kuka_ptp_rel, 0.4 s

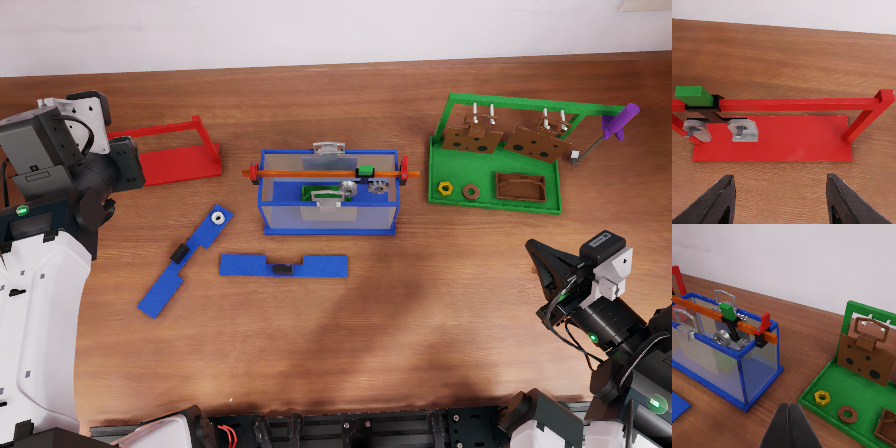R joints -38 33 29 -25 -65 -27, 233 -238 253, 85 48 -21, 49 -87 0, 0. L joints 13 84 68 -25 4 5, 416 343 231, 75 11 -65, 14 -99 -1, 42. Camera 72 27 797, 35 -1 -94, -4 -100 0

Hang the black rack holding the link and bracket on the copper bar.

L: PTP_REL {A1 6.96, A2 4.60, A3 4.64, A4 -0.83, A5 4.61, A6 3.90}
L: GRIP(42.4)
